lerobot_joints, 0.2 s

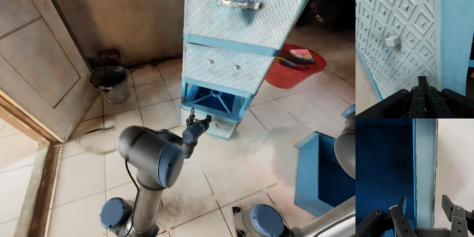R joints -139 -127 -65 -78 90 -110, 386 -976 166, 0 0 -100, 87 -49 0, 61. L joints -118 -119 -116 25 85 -88, 551 -149 182, 72 -49 -50, 42 -28 87, 0. Camera -58 47 973, 62 2 -79, 4 -100 0
{"right_j1.pos": -138.7, "right_j2.pos": -127.3, "right_j3.pos": -65.2, "right_j4.pos": -77.7, "right_j5.pos": 90.3, "right_j6.pos": -110.2, "right_grip.pos": 70, "left_j1.pos": -118.5, "left_j2.pos": -119.3, "left_j3.pos": -115.7, "left_j4.pos": 24.7, "left_j5.pos": 85.3, "left_j6.pos": -88.1, "left_grip.pos": 0}

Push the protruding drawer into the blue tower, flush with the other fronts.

{"right_j1.pos": -138.6, "right_j2.pos": -127.5, "right_j3.pos": -65.9, "right_j4.pos": -76.8, "right_j5.pos": 90.3, "right_j6.pos": -110.2, "right_grip.pos": 24, "left_j1.pos": -118.4, "left_j2.pos": -119.3, "left_j3.pos": -115.7, "left_j4.pos": 24.7, "left_j5.pos": 85.2, "left_j6.pos": -88.1, "left_grip.pos": 46}
